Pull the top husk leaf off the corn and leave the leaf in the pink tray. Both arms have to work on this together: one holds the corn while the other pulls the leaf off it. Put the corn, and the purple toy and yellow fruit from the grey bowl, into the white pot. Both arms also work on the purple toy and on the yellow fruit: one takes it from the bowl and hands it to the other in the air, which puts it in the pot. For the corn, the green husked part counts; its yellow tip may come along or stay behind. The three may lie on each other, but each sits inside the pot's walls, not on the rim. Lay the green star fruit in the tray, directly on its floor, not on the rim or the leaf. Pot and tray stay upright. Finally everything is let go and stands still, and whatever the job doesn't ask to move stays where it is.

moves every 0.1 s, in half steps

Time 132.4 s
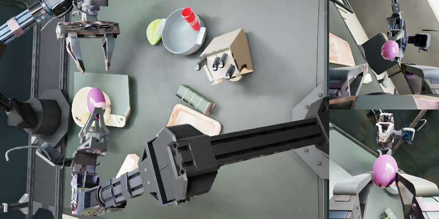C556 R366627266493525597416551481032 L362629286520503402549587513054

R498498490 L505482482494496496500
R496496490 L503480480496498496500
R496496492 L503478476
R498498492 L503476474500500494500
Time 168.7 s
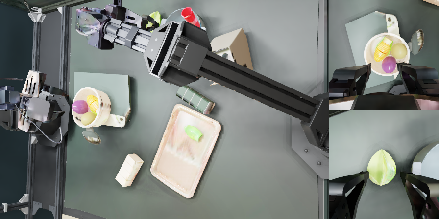C556 R372674327515597519408507538054 L324638270500600499531501595041

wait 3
R500510500
R502518500
R502516500
R504520500
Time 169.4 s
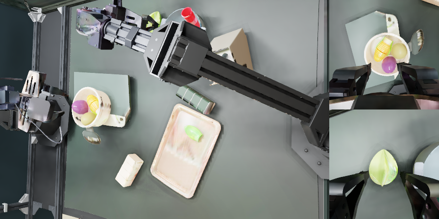C556 R371674327514597520407505537054 L324638270500600499531501595041

R506524498
R508524498
R508528498
R508530500
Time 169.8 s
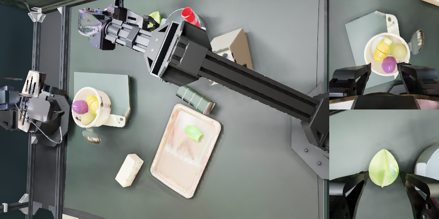C556 R371675327513597520407505537054 L324638270500600499531501595041

R508528498
R510526496
R512526495498502494500
R512524495498502494500
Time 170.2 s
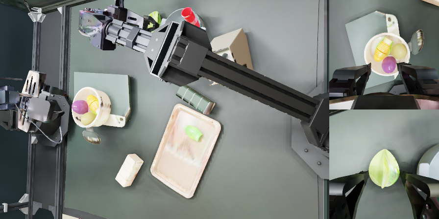C556 R371676327512597521407504537054 L324638270500600499531501595041

R512524495498502494500
R512524495498502494500
R512524495498502494500
R512524495498502494500
R512522495498502494500
R512524495498502494500
R512524495498502494500
R512524495498502494500
R512522495498500494500
R510520496
R510518498
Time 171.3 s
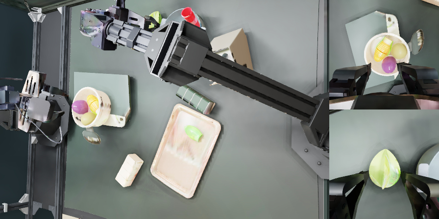C556 R371677327513597520407505537054 L324638270500600499531501595041

R508518498
R508518498
R508518498
R508518498
R508518498
R508516498
R508516498
R508516498
R504512498
R502510498
